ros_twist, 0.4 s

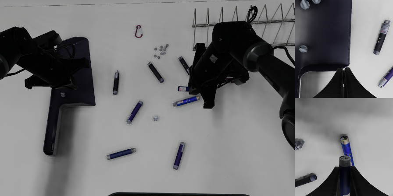R 387 -62 66, -3 29 -96, -100 -10 0, 12. L 391 245 87, 9 -26 -96, 20 -94 27, 2. Camera 0 -18 863, 41 8 -91, 3 -100 -8

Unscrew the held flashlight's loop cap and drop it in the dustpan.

right_twist: {linear: {x: 0.058, y: -0.179, z: -0.029}, angular: {x: -0.51, y: 0.00, z: -0.21}}
right_gripper: {position: 0.000}
left_twist: {linear: {x: 0.050, y: 0.080, z: -0.079}, angular: {x: 0.35, y: 0.21, z: -0.35}}
left_gripper: {position: 0.000}
